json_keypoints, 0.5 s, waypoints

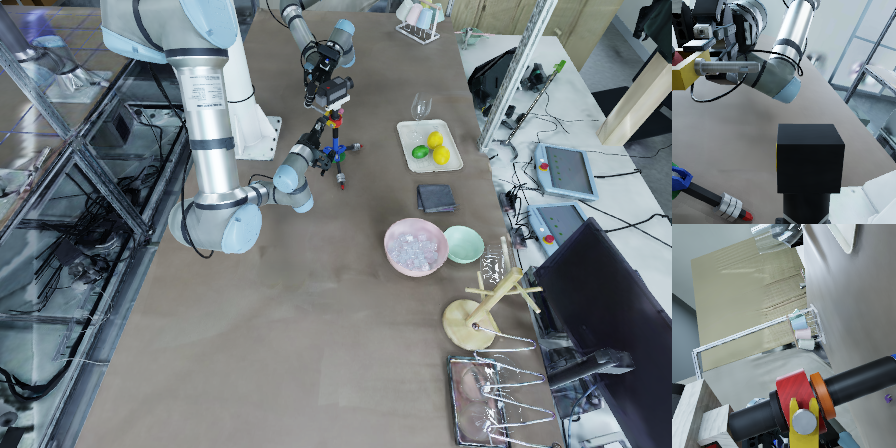R 342 -150 221, 32 95 0, -33 11 -94, 18. L 271 29 191, -41 -77 -49, -91 27 33, 26. Camera 439 -1150 1009, -3 58 -82, 100 6 0
{"right": {"points": [302.9, -263.5, 220.4, 348.2, -152.2, 238.6, 335.6, -147.8, 202.7]}, "left": {"points": [319.7, 122.1, 249.3, 250.0, 35.6, 198.2, 292.1, 23.3, 182.9]}}

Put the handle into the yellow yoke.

{"right": {"points": [302.9, -263.5, 220.9, 345.1, -151.2, 230.1, 338.6, -148.9, 211.3]}, "left": {"points": [283.8, 28.6, 245.2, 223.6, -69.6, 210.0, 241.7, -76.1, 203.1]}}
